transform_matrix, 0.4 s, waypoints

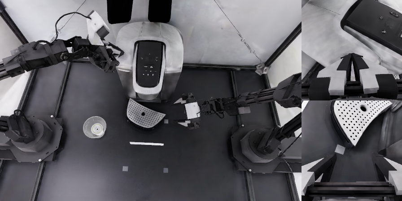R 134 -120 55, 2 81 -59, 90 24 36, 61. L 238 104 317, 46 -69 -56, -83 -56 0, 0. Camera -209 -9 878, 44 0 -90, 4 -100 2
right matrix: -0.428 0.904 0.019 0.134 0.538 0.237 0.809 -0.120 0.726 0.356 -0.588 0.055; gripper: 0.061
left matrix: 0.311 -0.830 0.463 0.238 -0.469 -0.558 -0.685 0.104 0.827 -0.004 -0.562 0.317; gripper: 0.000

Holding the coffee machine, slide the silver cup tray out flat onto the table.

right matrix: -0.737 0.649 0.189 0.147 0.596 0.494 0.633 -0.088 0.317 0.579 -0.751 0.065
left matrix: 0.316 -0.833 0.455 0.238 -0.483 -0.554 -0.678 0.103 0.816 -0.005 -0.578 0.311
